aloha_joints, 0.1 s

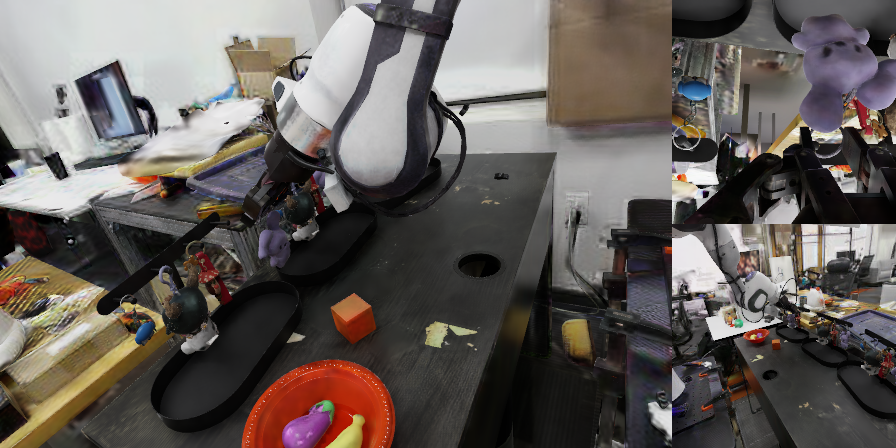R joints 14 29 0 -128 6 205 -5, 693 152 200, 73 14 -67, -18 98 0, 29. Camera 243 539 449, 54 -70 -46, -84 -50 -22
[0.243, 0.502, -0.001, -2.234, 0.103, 3.586, -0.083, 0.33]

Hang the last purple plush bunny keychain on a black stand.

[0.214, 0.552, 0.019, -2.175, 0.059, 3.606, -0.082, 0.00]
